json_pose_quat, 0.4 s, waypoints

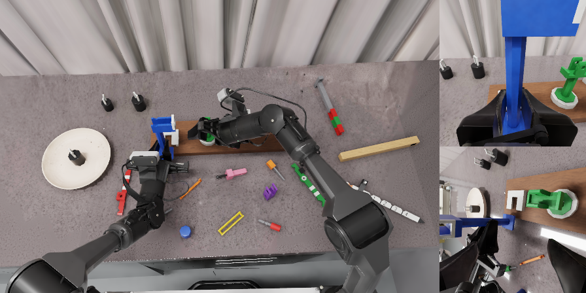R 389 36 143, 19 72 -67, 13 -70 -71, 90. L 391 155 96, 96 -7 -27, -7 -100 0, 18. Camera 2 9 852, 45 -1 -89, -3 -100 0
{"right": {"position": [0.389, 0.036, 0.143], "rotation": [0.389, -0.914, -0.022, -0.114], "gripper": 0.090}, "left": {"position": [0.391, 0.155, 0.096], "rotation": [0.021, 0.796, -0.028, 0.605], "gripper": 0.018}}

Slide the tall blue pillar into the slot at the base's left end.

{"right": {"position": [0.390, 0.036, 0.143], "rotation": [0.385, -0.915, -0.025, -0.116]}, "left": {"position": [0.395, 0.154, 0.086], "rotation": [0.020, 0.790, -0.029, 0.613], "gripper": 0.000}}
